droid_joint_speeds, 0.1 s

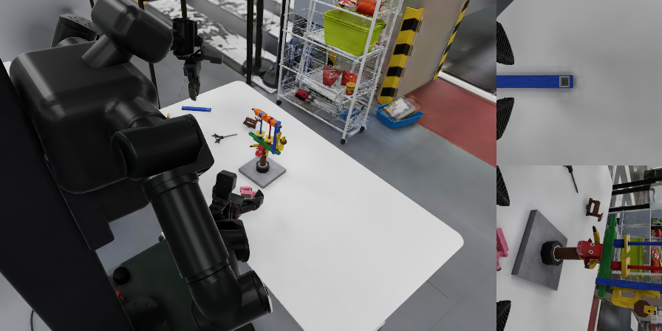R joints 3 -53 60 -119 -27 -8 -32, 331 -53 76, 82 48 -31, 51 -86 0, 94. L joints -62 57 -70 -71 6 57 -66, 475 502 68, 0 1 -100, -69 -73 -1, 37. Camera -163 -689 924, 45 57 -69, 79 -61 1

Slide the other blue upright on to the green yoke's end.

[0.00, 0.00, 0.00, 0.00, 0.00, 0.00, 0.00, 0.00, 0.08, -0.09, 0.02, 0.17, 0.05, -0.10, 0.14, 0.62]
